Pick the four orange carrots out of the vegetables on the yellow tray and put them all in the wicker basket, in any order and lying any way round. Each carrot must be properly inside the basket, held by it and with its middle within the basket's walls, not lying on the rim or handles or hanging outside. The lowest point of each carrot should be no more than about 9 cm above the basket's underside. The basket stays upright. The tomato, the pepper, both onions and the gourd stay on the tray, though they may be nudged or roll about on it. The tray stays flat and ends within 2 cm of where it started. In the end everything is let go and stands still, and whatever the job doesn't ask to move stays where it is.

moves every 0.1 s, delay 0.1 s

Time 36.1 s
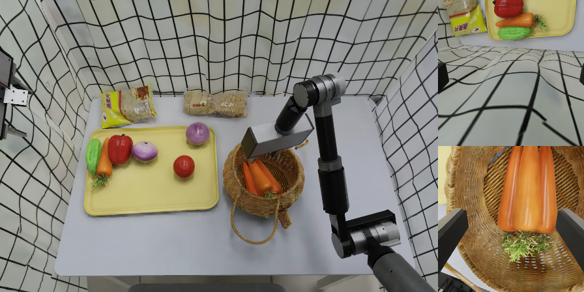C560 R527700354485599504592513536056e571687295 L400635345502595531500531405082e438528252

hold
L501501501e500500501
L505505505501499498500e500501505
L511510511502497495500e500502509
L515515516503496494500e499503514
L518519519504495493500e499505517
L521522522504493491500e499506521
L522525525504491489500e499508525
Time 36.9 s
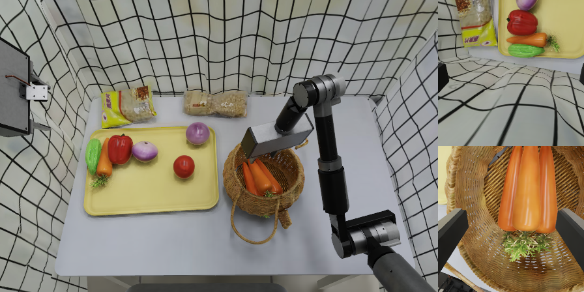C560 R526700354485599504592513536056e571687295 L409643355511592539513537408082e438530259

L522529526504489488500e499510528
L520532526503487489500e498512530
L518535526503485489500e498514531
L516538524503483488500e499516532
L511540521502481489500e499518532
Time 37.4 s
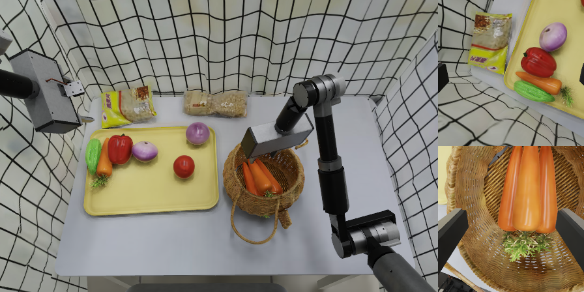C560 R526700354485599504592513536056e571687295 L419660370519584551547538420082e437537275

L506543519501479490500e498520532
L503545514500478490500e498522532
L498548508498477491500e498524531
L494550502497477493500e498525530
L491551496496476494500e498526528
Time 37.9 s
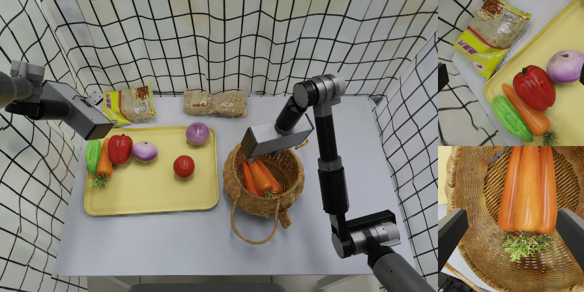C560 R526700354485599504592513536056e571687295 L420681377511581557579528445082e436547289

L489551490495476494500e498526526
L488551485495477495500e498526524
L488549480494479497500e499525522
L489545476493480498500e499524519
L490541475493481498500e499522516
